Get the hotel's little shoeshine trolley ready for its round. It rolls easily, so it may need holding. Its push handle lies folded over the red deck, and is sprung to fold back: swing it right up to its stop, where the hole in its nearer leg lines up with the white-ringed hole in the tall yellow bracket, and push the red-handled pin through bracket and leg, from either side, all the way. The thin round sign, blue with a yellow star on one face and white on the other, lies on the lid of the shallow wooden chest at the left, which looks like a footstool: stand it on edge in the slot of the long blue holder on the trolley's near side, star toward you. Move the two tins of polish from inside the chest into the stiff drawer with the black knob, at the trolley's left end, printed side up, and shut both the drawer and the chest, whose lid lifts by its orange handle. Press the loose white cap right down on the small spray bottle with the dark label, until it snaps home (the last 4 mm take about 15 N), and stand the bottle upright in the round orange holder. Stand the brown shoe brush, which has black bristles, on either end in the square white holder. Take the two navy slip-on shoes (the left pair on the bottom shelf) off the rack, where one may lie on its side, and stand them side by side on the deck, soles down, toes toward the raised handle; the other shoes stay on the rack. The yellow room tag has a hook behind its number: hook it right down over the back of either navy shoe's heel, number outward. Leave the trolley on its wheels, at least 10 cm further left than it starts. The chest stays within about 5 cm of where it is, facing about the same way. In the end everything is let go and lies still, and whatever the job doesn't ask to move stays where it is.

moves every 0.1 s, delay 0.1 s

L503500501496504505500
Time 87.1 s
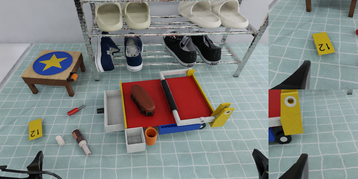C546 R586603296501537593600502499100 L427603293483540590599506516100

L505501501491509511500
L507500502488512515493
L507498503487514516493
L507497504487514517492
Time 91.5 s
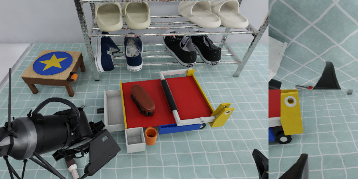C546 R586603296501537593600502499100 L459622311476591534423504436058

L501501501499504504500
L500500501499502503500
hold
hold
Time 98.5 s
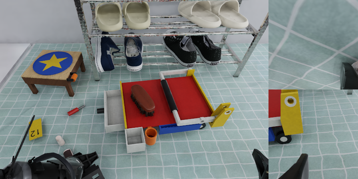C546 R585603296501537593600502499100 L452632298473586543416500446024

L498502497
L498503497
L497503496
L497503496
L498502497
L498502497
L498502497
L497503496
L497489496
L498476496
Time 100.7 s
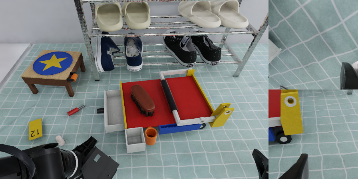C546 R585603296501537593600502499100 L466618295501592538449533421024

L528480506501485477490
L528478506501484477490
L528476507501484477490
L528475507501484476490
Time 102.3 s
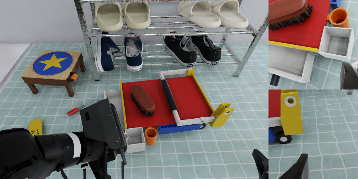C546 R585603296501537593600502499100 L490595301549572549536534413024

L534483535499486475490
L537489536499488476490
L528488526500492482490
L528489520498494482490
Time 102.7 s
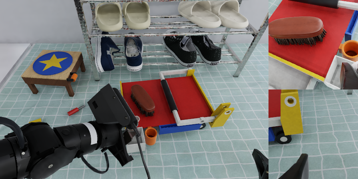C546 R585603296501537593600502499100 L500595311557562555554522419024

L529491517497495482490
L529492516496496482490
L527494511497499483490
L524494508497501486490
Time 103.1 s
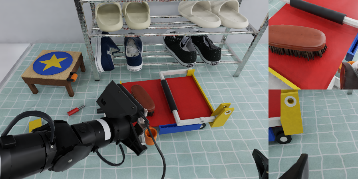C546 R585603296501537593600502499100 L507597315562556555561509421024

L521495506498501488490
L516494505499500491490
L512494504500500493490
L508495504501500494490
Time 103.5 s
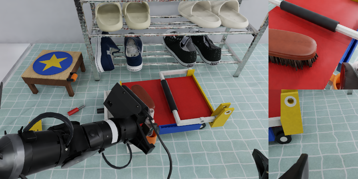C546 R585603296501537593600502499100 L510599316566554553562503421024

L507497503501500495490
L505499503501500496490
L504501502
L503501502
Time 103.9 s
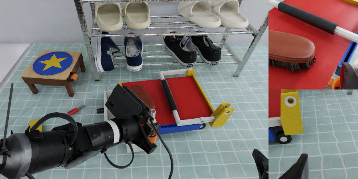C546 R585603296501537593600502499100 L511600316567552553561502421024

L503498502
L503496502
L504495502
L503495502
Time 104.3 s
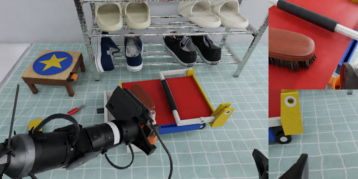C546 R585603296501537593600502499100 L511601316567552553561502421024

L503495502
L503494502
L503494501
L504494501
L504494501
L503494502
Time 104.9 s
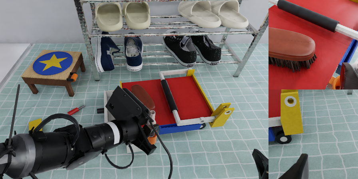C546 R585603296501537593600502499100 L511601316567552553561502421024

L503494502
L503494502
L504494501
L505493502502500497490
L506493503503500496490
L506492503503500496490
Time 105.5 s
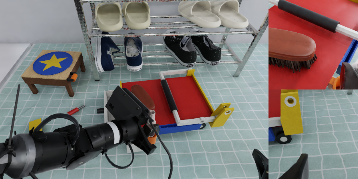C546 R585603296501537593600502499100 L511601317567551554562502421024

L506493503502500496490
L505493502501500496490
L504494502501500497490
L504496501501500497490
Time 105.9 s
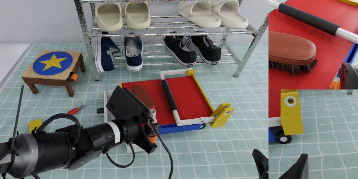C546 R585603296501537593600502499100 L512601317568549554562502421024

L504499501
L504500501
L503501501
L503502502
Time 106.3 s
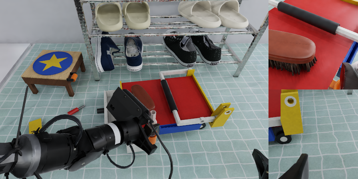C546 R585603296501537593600502499100 L512602317568549554562502421024

L503504502
L503507501
L502508501
L502508502
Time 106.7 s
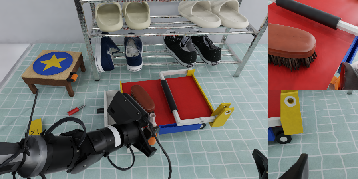C546 R585603296501537593600502499100 L512606317568550554561502421024

L503507502501500498490
L503504502
L503503502
L503503502
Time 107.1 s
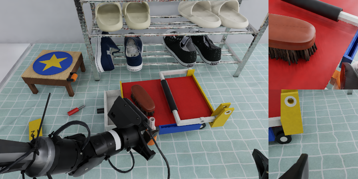C546 R585603296501537593600502499100 L512610317568550554561502421024

L502504501
L502502501
L502500502
L503500502
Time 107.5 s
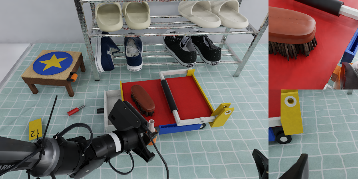C546 R585603296501537593600502499100 L512612317568549554561502421024

L503499502
L502498501
L502499501
L502499501
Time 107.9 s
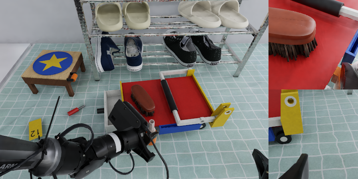C546 R585603296501537593600502499100 L512612317569548554561502421024

L502499501
L501499501
L501499501
L502499501
L502499500
L502499500
L502499501
L501499501
L501499501
L502499501500499500520
L502499501500499500520
L501499501499499500515
L502499500
L503498499
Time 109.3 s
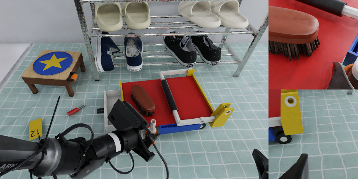C546 R585603296501537593600502499100 L511613317568549555562502422042

L503497500
L504497500
L497488495
L490479489
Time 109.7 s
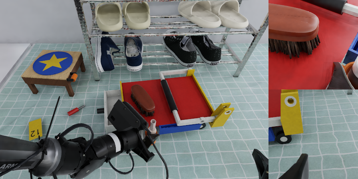C546 R585603296501537593600502499100 L511613317567550555562502422042

L478472486499499500500
L469471485498497501500
L462483492496493503500
L458496499495489505500
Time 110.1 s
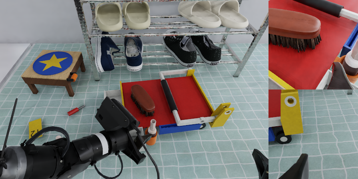C546 R585603296501537593600502499100 L502604313565551556564502423042

L462502503494488505500
L462505505494487505500
L461506507493486505500
L464506507494487505500
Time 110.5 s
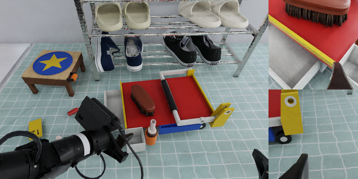C546 R585603296501537593600502499100 L488607314553560561574503433042

L463507508492485505500
L461507509492484505500
L469505507493487504500
L469504507493486504500
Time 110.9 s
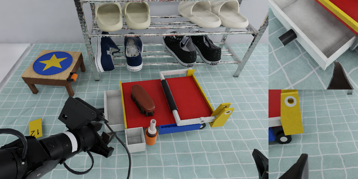C546 R585603296501537593600502499100 L475611316537569562584503446042

L465503507492485504500
L472499507494487502500
L471498505493486502500
L467499503492485502500
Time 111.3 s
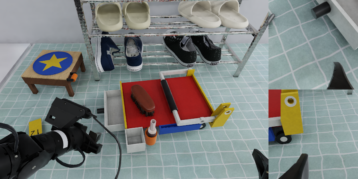C546 R585603296501537593600502499100 L465614316524577559591503459042

L475497503494488501500
L474498499493487501500
L470498497491485501500
L477496498494488501500
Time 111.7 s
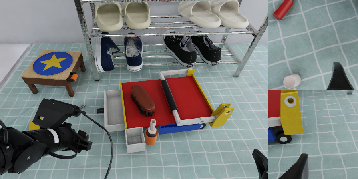C546 R585603296501537593600502499100 L454616315512584553596503473042

L478496498493488500500
L479496499493487500500
L480495500493488500500
L482496502493489499500
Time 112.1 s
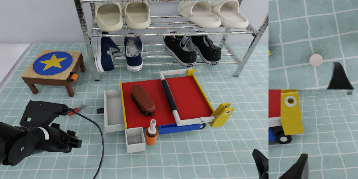C546 R585603296501537593600502499100 L446617313504589546599503486042

L485496503493490499500
L488497504494491499500
L490497504495493499500
L491497504496493499500
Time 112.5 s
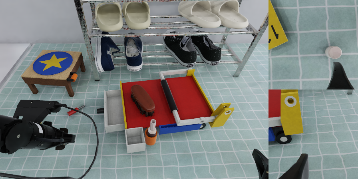C546 R585603296501537593600502499100 L441617313500592539600502496042

L495497504497495499500
L495496504497496499500
L494496504497495499500
L493496504497495499500
